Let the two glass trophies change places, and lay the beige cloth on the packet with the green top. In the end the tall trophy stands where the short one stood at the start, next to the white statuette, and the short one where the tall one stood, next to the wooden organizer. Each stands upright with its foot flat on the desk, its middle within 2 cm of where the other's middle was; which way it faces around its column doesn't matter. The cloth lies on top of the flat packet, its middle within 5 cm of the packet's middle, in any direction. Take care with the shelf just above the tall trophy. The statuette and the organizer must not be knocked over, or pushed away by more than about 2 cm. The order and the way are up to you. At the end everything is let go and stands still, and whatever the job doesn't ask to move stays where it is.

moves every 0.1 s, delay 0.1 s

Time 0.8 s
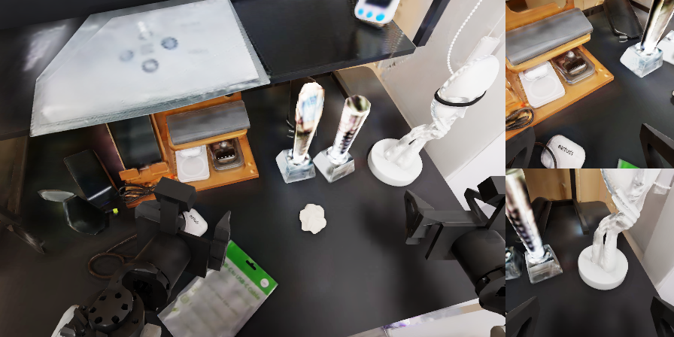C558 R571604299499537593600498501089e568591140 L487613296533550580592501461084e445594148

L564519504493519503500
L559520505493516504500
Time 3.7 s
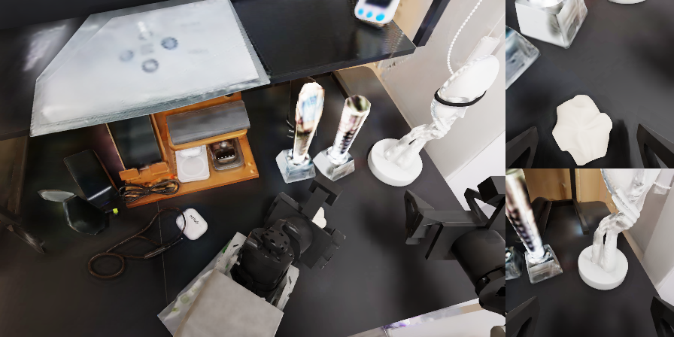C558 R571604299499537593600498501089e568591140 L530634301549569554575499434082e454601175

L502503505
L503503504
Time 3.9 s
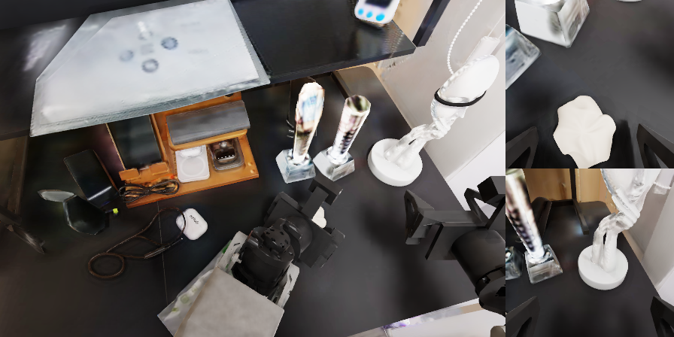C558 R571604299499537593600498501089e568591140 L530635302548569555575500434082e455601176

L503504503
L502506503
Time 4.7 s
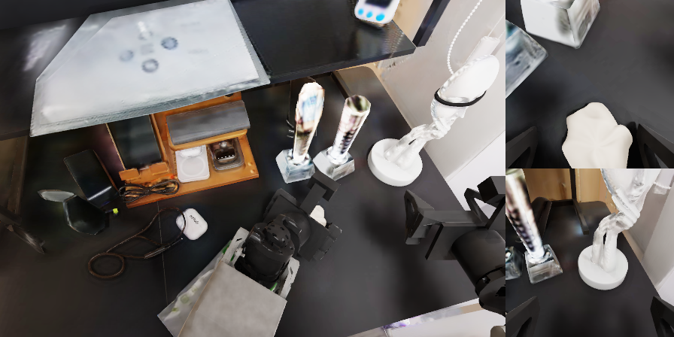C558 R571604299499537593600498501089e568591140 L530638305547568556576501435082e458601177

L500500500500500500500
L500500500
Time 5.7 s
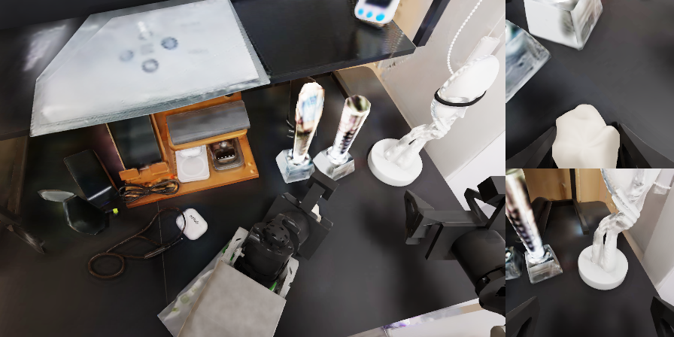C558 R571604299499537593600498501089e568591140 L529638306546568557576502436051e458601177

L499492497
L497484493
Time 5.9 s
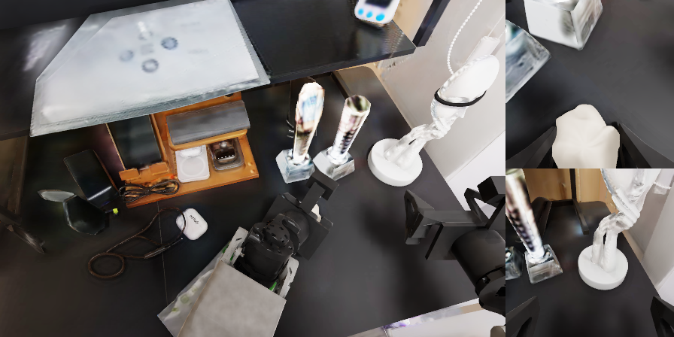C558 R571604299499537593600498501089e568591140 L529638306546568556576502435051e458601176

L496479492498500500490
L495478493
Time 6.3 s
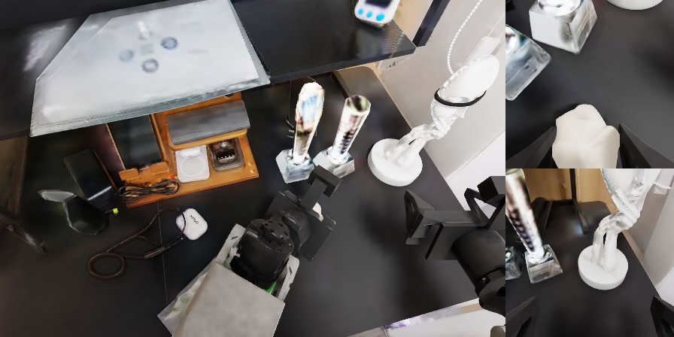C558 R571604299499537593600498501089e568591140 L529631303547569555576500435051e457601175

L499498500
hold
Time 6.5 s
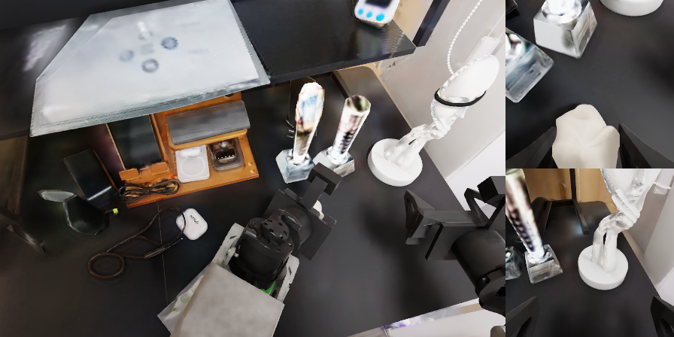C558 R571604299499537593600498501089e568591140 L529630303547569555576500435051e456601175

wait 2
R497501503501497500500 L492500494501499500490
R493503506501495501500 L486500489501497499490
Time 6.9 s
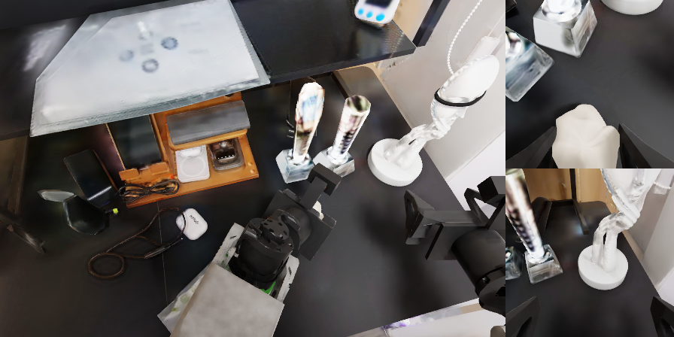C558 R571603299499537593600498502089e569591140 L528630302547569555576500435051e456601174

R489505512502491501495 L475501477501495499490
R486508517503488501495 L466501472502493499490
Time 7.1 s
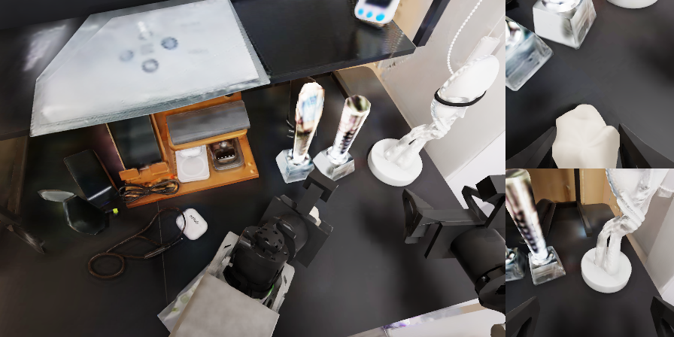C558 R569604301494536593600499507088e571592142 L524630299546568557578499438051e454600169

R482509521504484501491 L460501465502492498490
R481510523504483501494 L458503461502492498490
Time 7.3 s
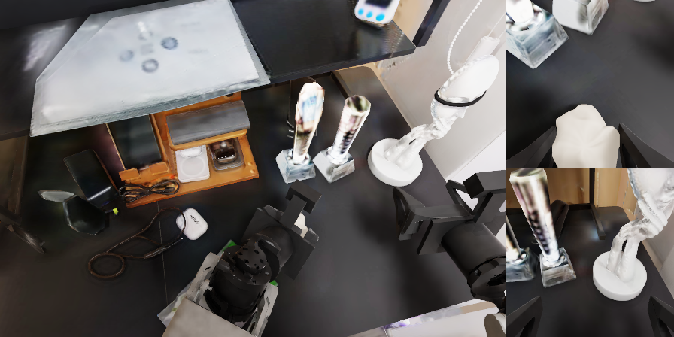C558 R565606304483533593598501518082e576593145 L516630293543567561582500442051e452598160

R480511524504483501492 L457502459502491498490e495480438
R480510525504483501495 L456500459503491498490e496476438
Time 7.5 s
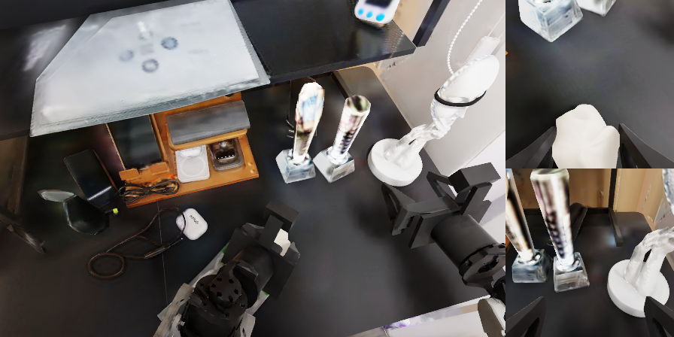C558 R561608309471530591596501530077e581594151 L508630287541565564584499446051e450595149

R481509526505485501493 L459500462503491498490e497476444
R483507527505487501500 L463501464502492498490e496476451
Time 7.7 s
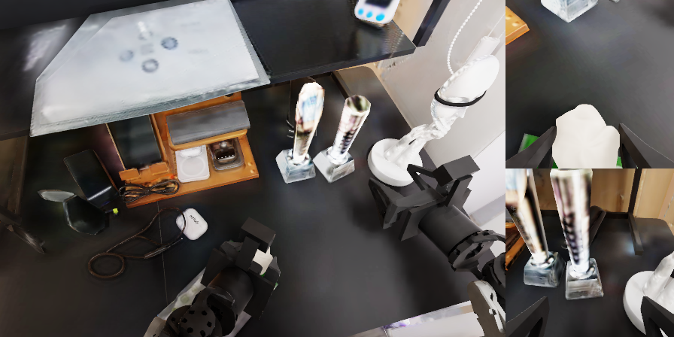C558 R556610313461527588591501541072e585595157 L500630281538563568587500451051e450591140

R488504523504492501500 L472505471501495499490
R490501520503496501500 L480507478500497500490
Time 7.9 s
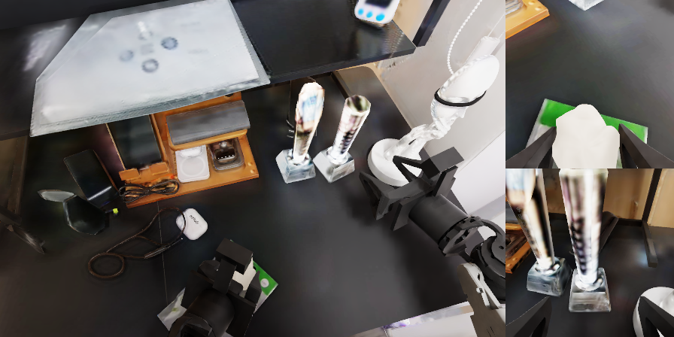C558 R553612318455524586588501547069e587596162 L493631274535563570590499456051e449587132

R496499511 L484508486
R497499504 L485510488
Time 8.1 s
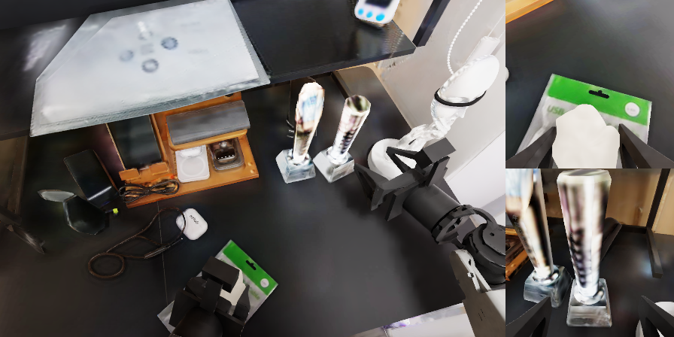C558 R552611321454523586588500547069e587597165 L492633271535562570590499456051e448585128

L485512490
L487512489
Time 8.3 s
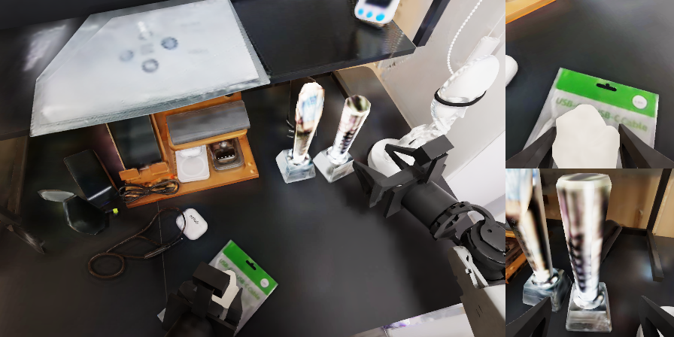C558 R552610321454522586588500547069e587597166 L488634270534562571590500457051e446583127

L493508493
L497502498
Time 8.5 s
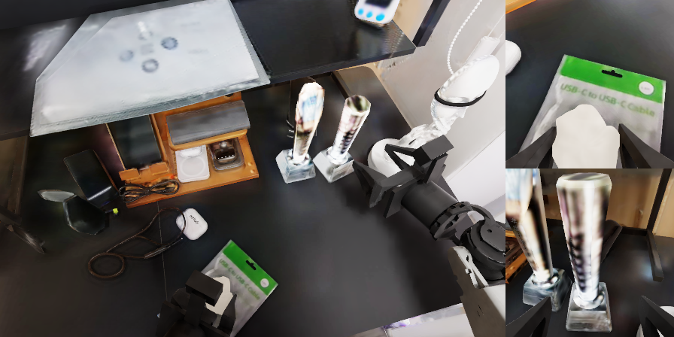C558 R552611321454523586588500547069e587597166 L487636269534562571590500457051e445583126

hold
hold
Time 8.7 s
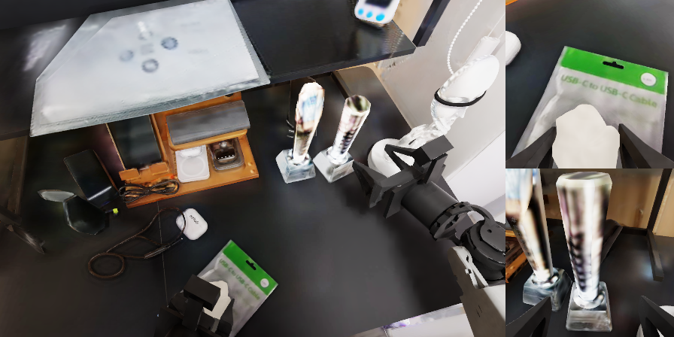C558 R552611321454523586588500547069e587597166 L486637268534563570590500457051e445582125

hold
R496500506502500501500 L500498501501500499523
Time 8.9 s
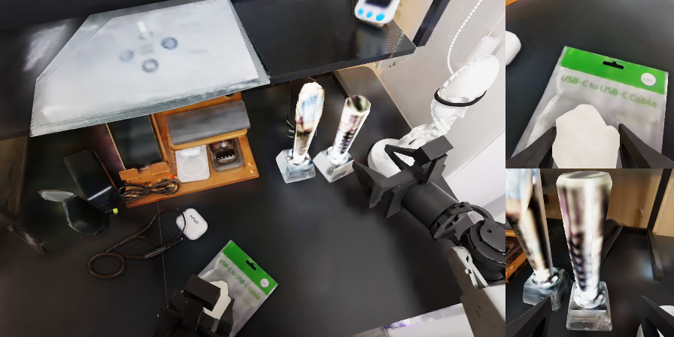C558 R552611321454523586588500547069e587597166 L486637268534563570590500457051e445582125

R492499512504500502500 L500498501501500499523
R487499520505500503500 L500499500500500500521
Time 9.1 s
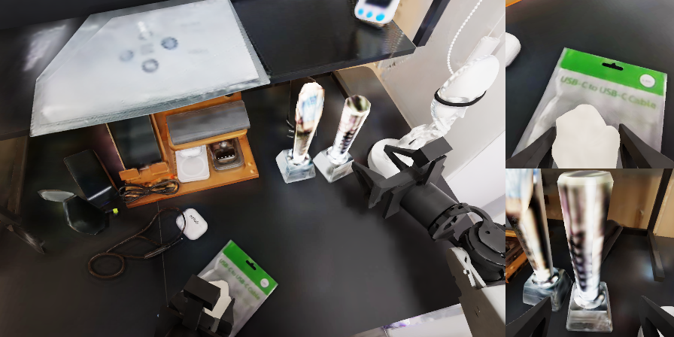C558 R551612322453521586588500548069e586597167 L486636268534562571590499457068e445582125

R484494527507500504500
R485494529508501504500 L500492503503500499500
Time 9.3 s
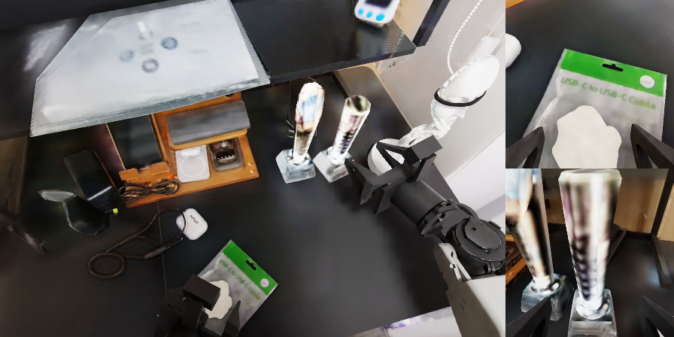C558 R548612326453516587588500548069e584599171 L486636268534562571590499457072e445582125

R487496528507501504500 L500485505505500498500
R489498523506500503500 L500475507507500497500
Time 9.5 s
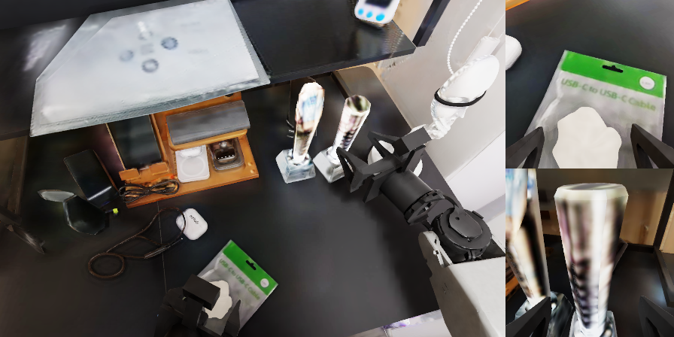C558 R545611331452510587588500548069e581599175 L486634269535559572590500457072e445582125

R491498519505500502500 L500468508509500496500
R496497512503501501500 L500473506508500496500
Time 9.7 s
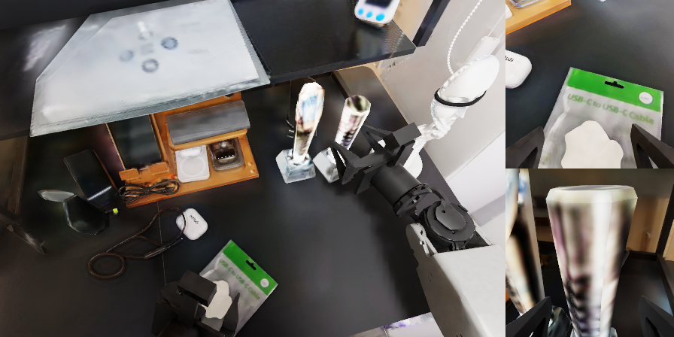C558 R543611334452507588588500548069e579600178 L486629271536555575590500457072e445582125

R498498505 L500480504505500497500
R499498502 L500490502e493499500
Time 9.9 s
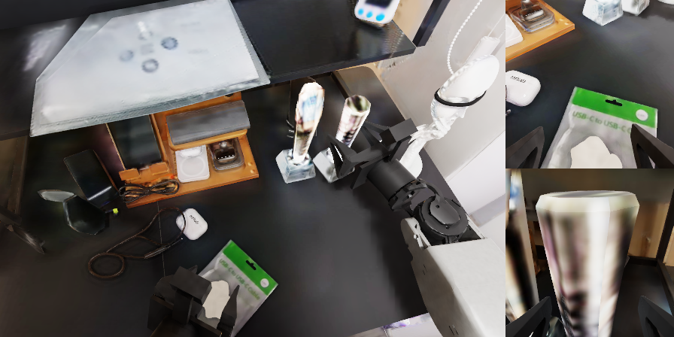C558 R543610336452505588588500548069e578600180 L486623272537550578590500457072e445581124

L500497500e493499500
hold
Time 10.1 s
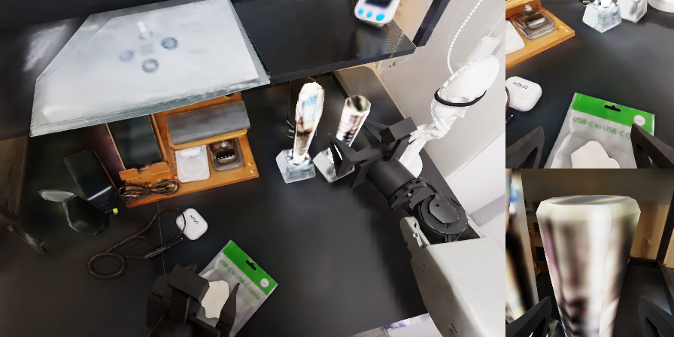C558 R542610336452505588588500548069e578600180 L486622272538549578590499457072e444581124

hold
hold
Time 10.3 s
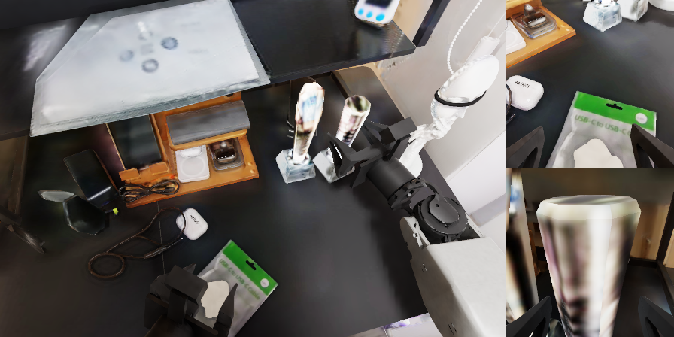C558 R542610336452505588588500548069e578600180 L486622272538549578590500456072e443581124

hold
R500499500500500500460
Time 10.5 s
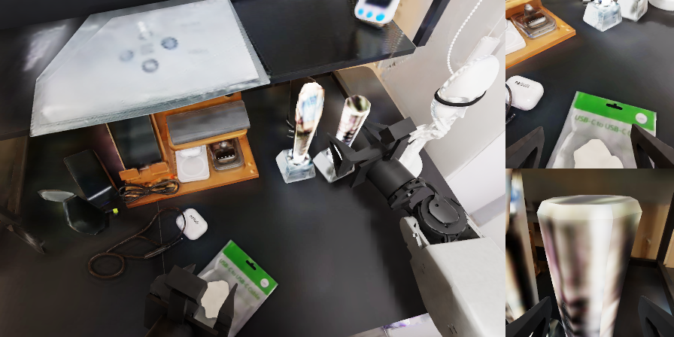C558 R542610336452505588588500548069e578600180 L486622272538549578590500456072e443581124

R500500500500500500460
R500500500500500500460
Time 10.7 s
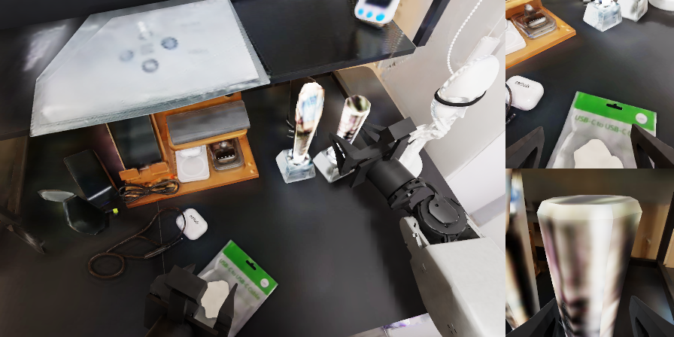C558 R542610336452505588588500548036e578600180 L486622272538549578590500456072e443581124

R501500500500500500465
R501500500500500500465
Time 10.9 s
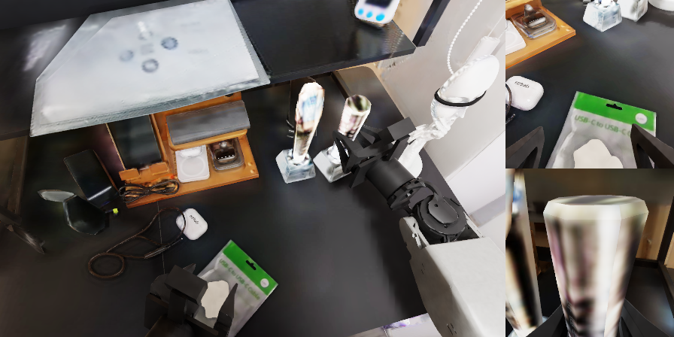C558 R542610336452505588588500548037e578600180 L486622272538549578590500456072e443581124

R501500500500500500465
R501494500
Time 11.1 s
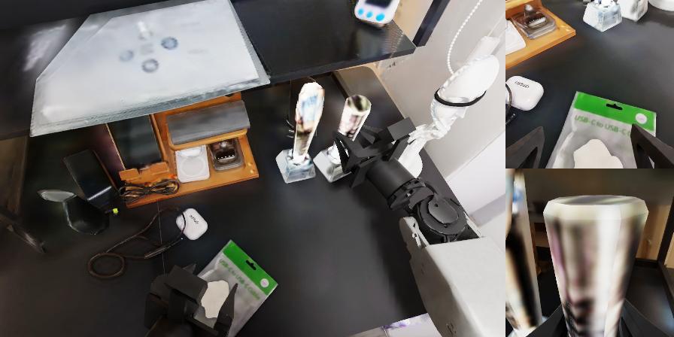C558 R542610336452505588588500548037e578600180 L486622272538549578590500456072e443581124

R501489500
R500485500
R499478500
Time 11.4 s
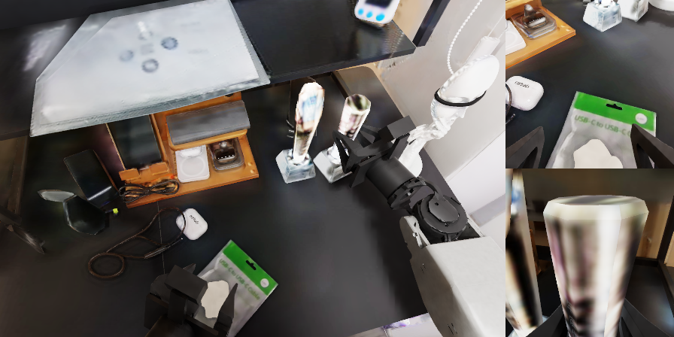C558 R542610336452508588588501548037e578600180 L486622272538549578590500456072e443581124

R499476500
R499474502503499501490
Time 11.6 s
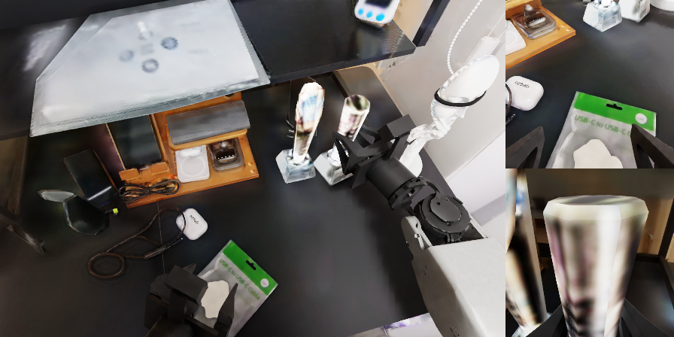C558 R542610335452510587588502548037e578600179 L486622272538549578590500456072e443581124

R499475503504499501490
R500477504505500501490
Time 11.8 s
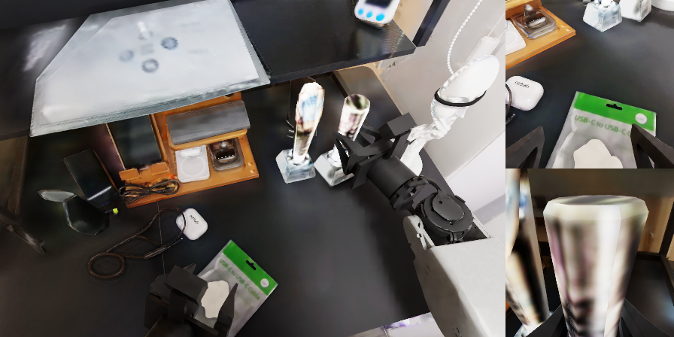C558 R541609335452511587588502548037e578600179 L486622272538549578590500456072e443581124

R500481504505500502490
R500482503504500502490
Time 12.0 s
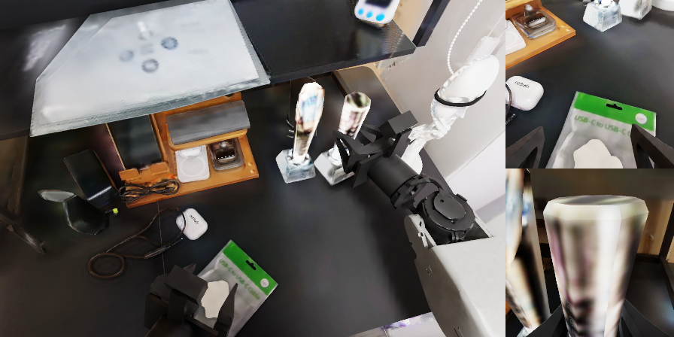C558 R541608335452511587588501548037e578600179 L486622272538549578590500456072e443581124

R500482503504500501490
R500482503504500501490
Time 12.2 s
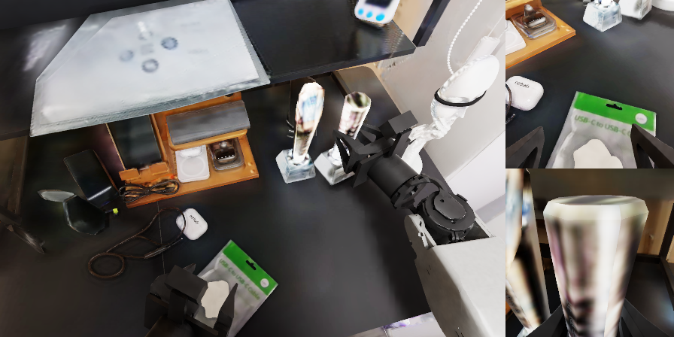C558 R541608335452510587588501548037e578600179 L486622272538549578590500456072e443581124

R500485503504500501490
R500491503
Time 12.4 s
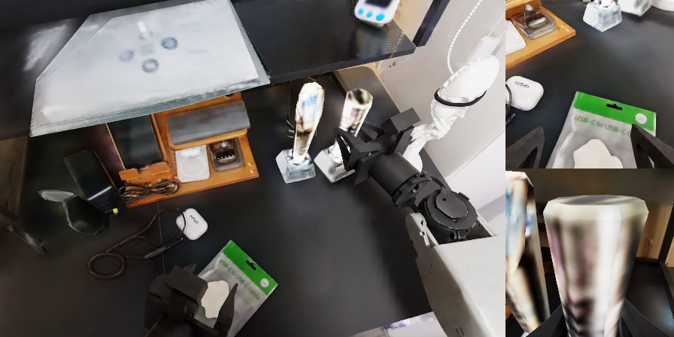C558 R541605335452508587588501548037e578600179 L486622272538549578590500456072e443581124

R501495502
R500498500
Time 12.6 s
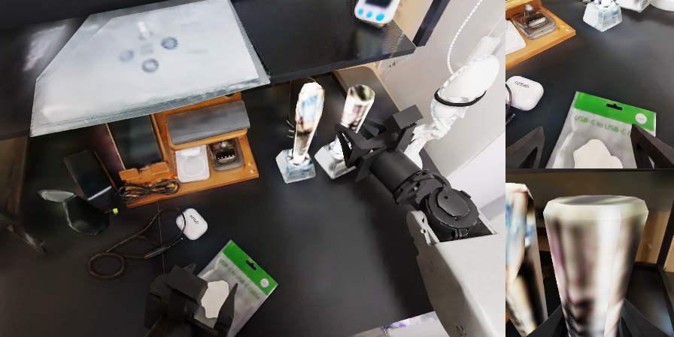C558 R542604336452507587588501548037e578600179 L486622272538549578590500456072e443581124

hold
hold
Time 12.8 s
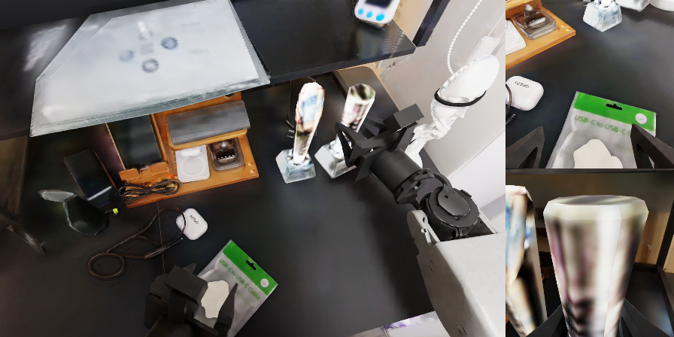C558 R542604336452507588588501548037e579600180 L486622272538549578590500456072e443581124

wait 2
R503500493500501500490 L505498509502500499500
R507500485500503500490 L511496516503501498500
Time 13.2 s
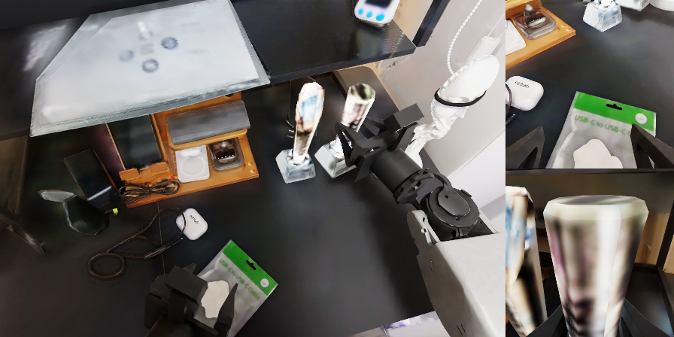C558 R542603335452507588588500548037e579600178 L486622272538549579590500456072e443582125

R513501474500506500490 L520492532505502497500
R516505466499508500490 L525488545507501497500
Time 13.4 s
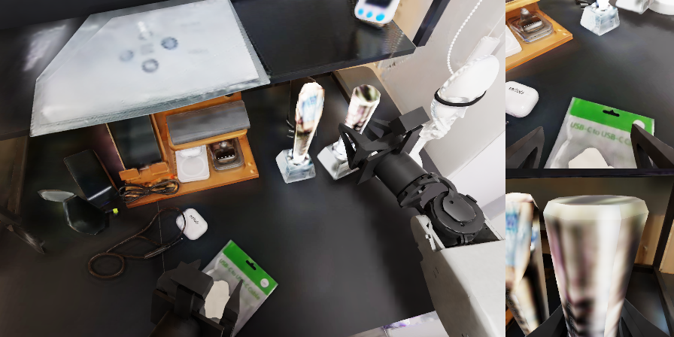C558 R544602331456506589590500544037e578600174 L489622277540546579590499455072e445584129

R517506461499509500490 L531484555508501496500
R515506459499509500490 L533483557508502496500
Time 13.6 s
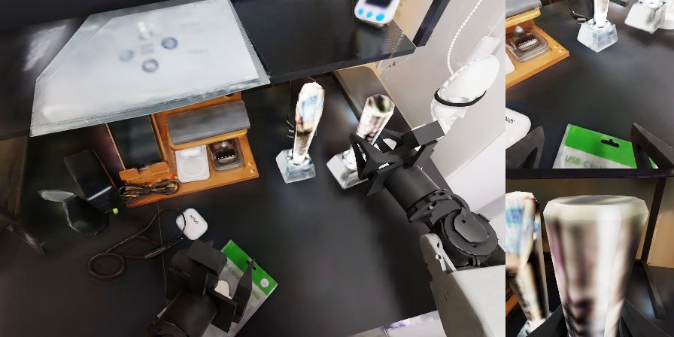C558 R549603324462506592592500538037e578599166 L496620286542541581589499455072e448589137

R507504474499505500490 L521488539506501498500
R508503475499505500490 L521488540506501498500
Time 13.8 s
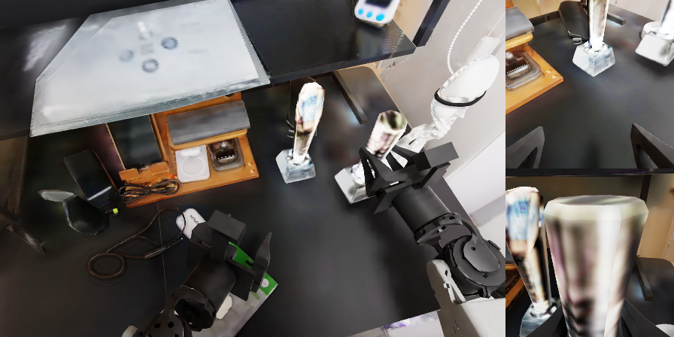C558 R551604318466507594594501534037e577597159 L501617296544537582589499453072e451593144

R514501472500507500490 L528491544506502496500
R517500464500509500490 L532491551507502496500
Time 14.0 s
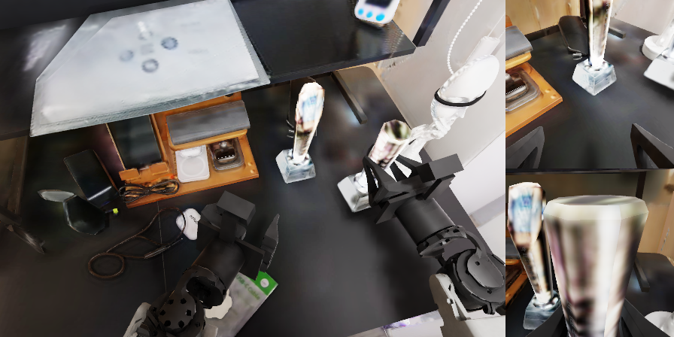C558 R553602314470505595595500530037e576596153 L505617302545534583588499453072e454596152

R516506461499509500490 L529484553509501496500
R510508468498506500490 L521487539507501497500
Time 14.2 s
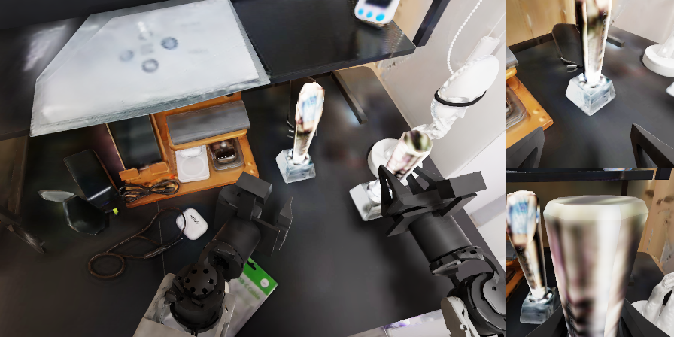C558 R557603307476506597597501524037e574593146 L511614312547527584588499452072e458598161

R507503476499505500490 L515494527504500498500
R504500488 L507499514
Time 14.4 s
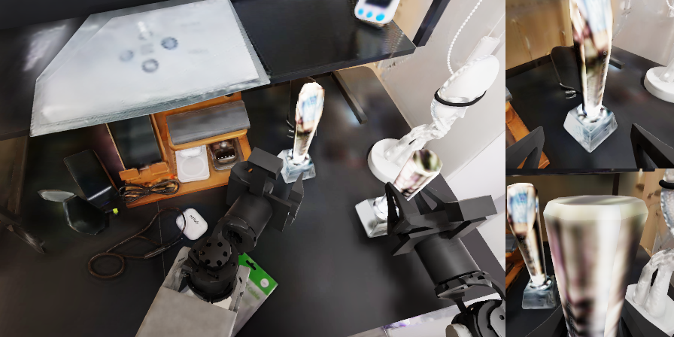C558 R558604302479507598598501521037e572591141 L515611318547523585587499451072e461599166

R502499495 L503502504e496501505
Le493501502
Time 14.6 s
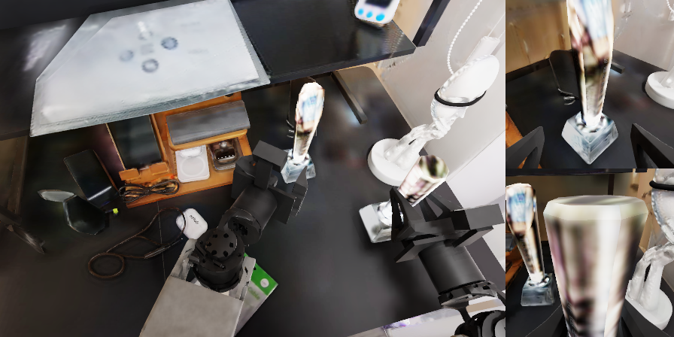C558 R559604301481507598598501519037e572591139 L516612319547523585588499452072e461600168

hold
hold
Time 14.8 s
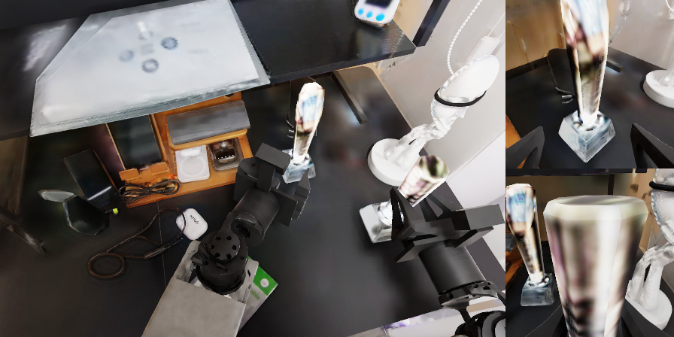C558 R559604301481507598598501519037e572591139 L516612318548523585587499451072e460600168

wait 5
L504500507502500498500
L508500514504500497500
